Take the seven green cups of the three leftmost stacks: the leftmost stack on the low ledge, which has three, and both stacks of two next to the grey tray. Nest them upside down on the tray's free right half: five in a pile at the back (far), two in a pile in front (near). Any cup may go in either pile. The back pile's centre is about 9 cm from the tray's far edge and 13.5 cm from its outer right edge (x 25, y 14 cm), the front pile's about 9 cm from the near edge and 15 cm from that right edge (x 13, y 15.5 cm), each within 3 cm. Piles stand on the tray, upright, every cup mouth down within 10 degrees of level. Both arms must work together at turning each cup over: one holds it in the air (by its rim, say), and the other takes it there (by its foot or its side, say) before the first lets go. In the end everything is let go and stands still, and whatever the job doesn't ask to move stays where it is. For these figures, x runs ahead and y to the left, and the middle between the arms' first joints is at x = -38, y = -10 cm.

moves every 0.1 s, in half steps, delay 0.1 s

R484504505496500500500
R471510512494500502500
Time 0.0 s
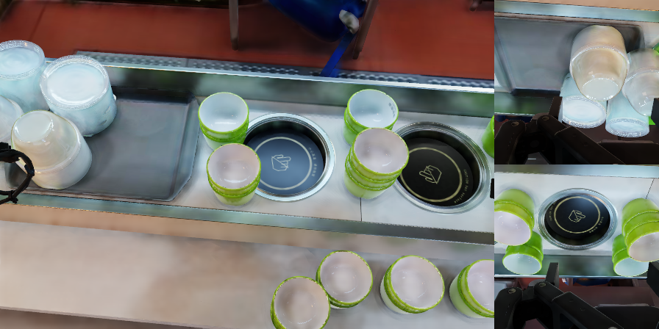C561 R599638320505587549400501508089e569595172 L395639337504588547400502506088e398595188

R436520525486498505491
R403528538483498507491
R372534552475498510485
R355536564471498512492
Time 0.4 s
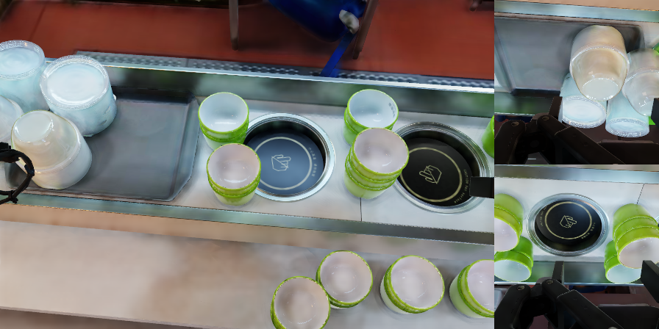C561 R588642323503590544400500506077e571590177 L395639337504588547400502506088e398595188

R345536571467498513486
R343538575463498515492
R341540575463498515486
R342540577461498515492
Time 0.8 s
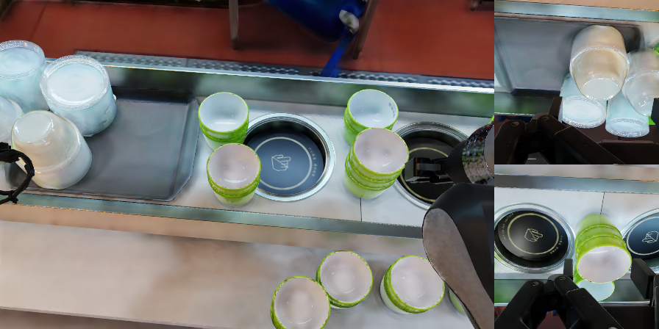C561 R566649331497595531400496505060e573580192 L395639337504588547400502506088e398595188

R339540575461498513486
R337540575461498513492
R337542575463498513488
R337544573465500513494
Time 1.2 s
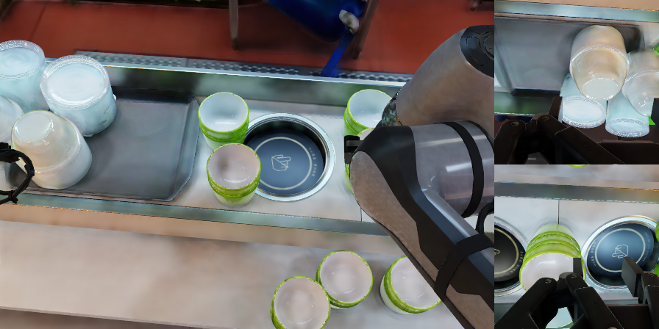C561 R543656341492598515400491504045e572571214 L395639337504588547400502506088e398595188

R337550569471500512491
R337554565475500510500
R348554554481502508500
R358554550486502505500
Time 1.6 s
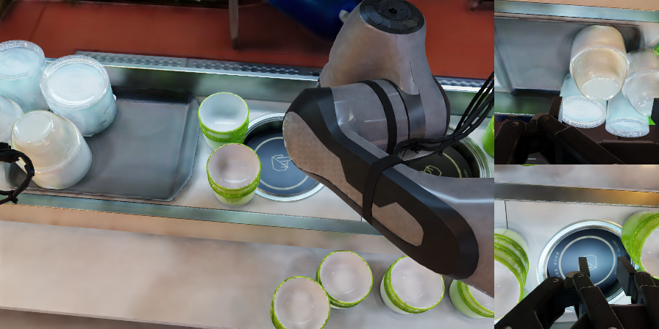C561 R521665348488599503401488504036e570569236 L395639337504588547400502506088e398595188

R389542543492502505500
R417532539
R452514530
R476500524
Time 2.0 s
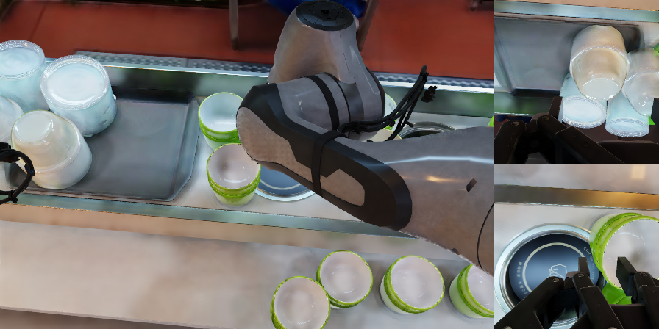C561 R506673352485599499401485505036e567571249 L395639337504588547400502506088e398595188

R489492519
R495488514
R495490512
R497490510
